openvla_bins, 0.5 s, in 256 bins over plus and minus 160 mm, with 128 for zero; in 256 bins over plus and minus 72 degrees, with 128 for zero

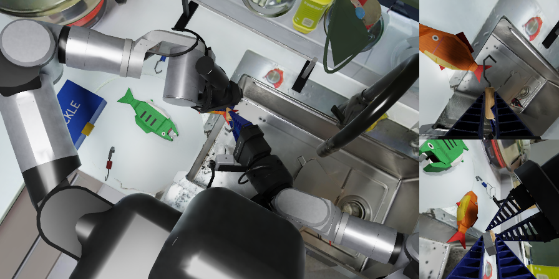R 53 -59 933, -50 -72 47, 14 -61 -78, 17. L 47 -83 941, 33 12 93, 93 -21 -31, 16. Camera 1203, 0 -19 -98

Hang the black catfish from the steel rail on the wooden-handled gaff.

128 128 128 128 128 129 0 128 127 127 128 129 128 73
